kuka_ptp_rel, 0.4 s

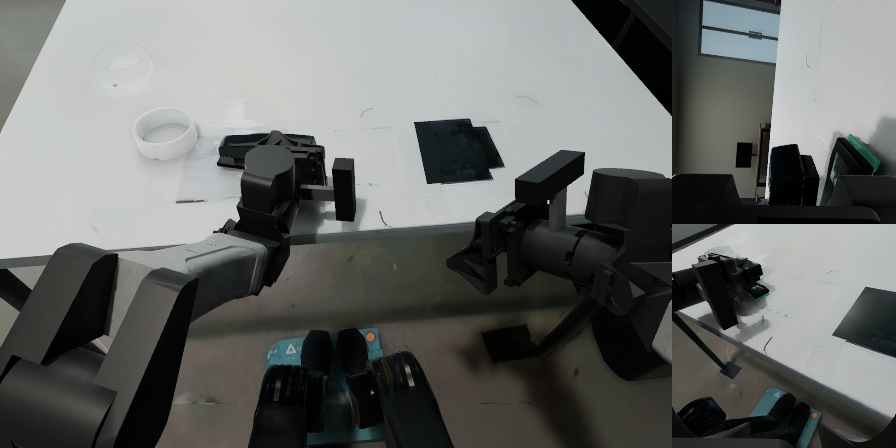R joints 9 99 71 -9 -35 -15, 436 -89 34, 55 67 -50, 71 -69 -13, 66. L joints -10 120 71 40 -7 82, 594 211 46, 99 -5 -15, -16 -12 -98, 22. Camera 100 67 521, 59 5 -80, 13 -99 3

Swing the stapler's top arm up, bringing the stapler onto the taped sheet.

R: PTP_REL {A1 -0.10, A2 -0.66, A3 -0.39, A4 0.90, A5 -0.18, A6 0.12}
R: GRIP(66.3)
L: PTP_REL {A1 1.91, A2 -0.22, A3 -0.50, A4 -2.16, A5 1.03, A6 0.53}
L: GRIP(0.0)
